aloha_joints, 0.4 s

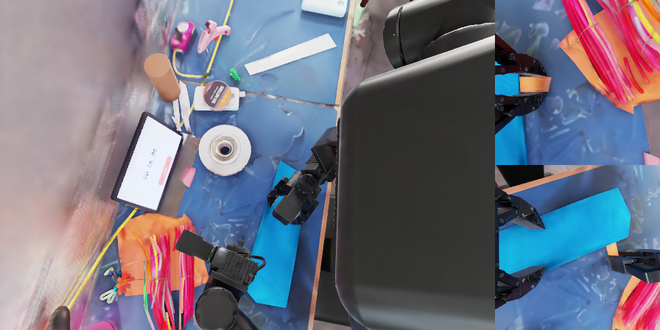R joints 39 -20 30 -123 43 45 37, 109 -76 15, 17 33 -93, 89 -46 0, 70. L joints -1 19 -33 -100 86 67 73, 218 76 13, 2 -1 -100, -23 -97 1, 30. Camera 187 43 925, 5 -25 -97, -98 -20 0
[-0.026, 0.328, -0.578, -1.742, 1.505, 1.178, 1.274, 0.30, 0.682, -0.350, 0.529, -2.146, 0.752, 0.781, 0.646, 0.68]

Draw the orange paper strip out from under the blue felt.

[-0.024, 0.328, -0.576, -1.744, 1.508, 1.180, 1.280, 0.24, 0.682, -0.350, 0.529, -2.146, 0.752, 0.781, 0.646, 0.68]
